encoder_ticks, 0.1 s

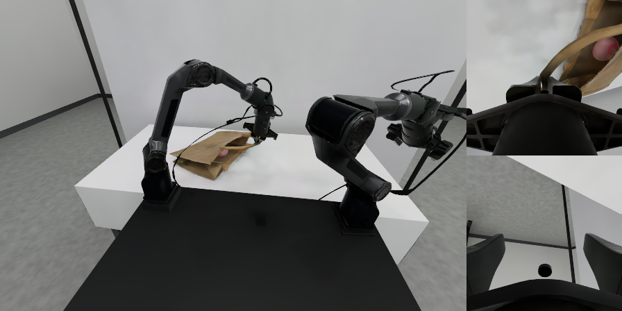R joints -62 40 -27 2 36 -2, 132 -477 269, 45 -56 -70, 80 59 4, 87. L joints -58 118 -81 38 52 -64, 322 1 157, 48 9 -87, 20 96 21, 11. Camera -482 -23 577, 84 14 -53, 17 -99 0
1339,2506,1736,2071,2455,2020,87,1384,3394,1125,2476,2638,1325,11

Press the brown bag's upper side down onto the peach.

1330,2510,1732,2077,2466,2002,88,1385,3401,1126,2476,2639,1325,8
